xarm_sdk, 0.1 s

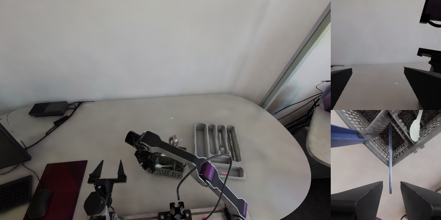R 235 146 161, -7 25 -97, -83 -55 -9, 29. L 236 284 224, 100 -6 3, -6 -100 -2, 87. Camera -56 38 906, 66 -4 -75, -8 -100 -2
right.set_servo_cartesian([234.6, 146.0, 160.5, -174.9, 14.2, -55.1])
right.set_gripper_position(283)
left.set_servo_cartesian([236.0, 283.7, 223.9, -28.7, -88.2, -154.6])
left.set_gripper_position(850)

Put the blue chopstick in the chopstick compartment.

right.set_servo_cartesian([233.9, 148.2, 154.5, -174.0, 14.2, -54.9])
right.set_gripper_position(275)
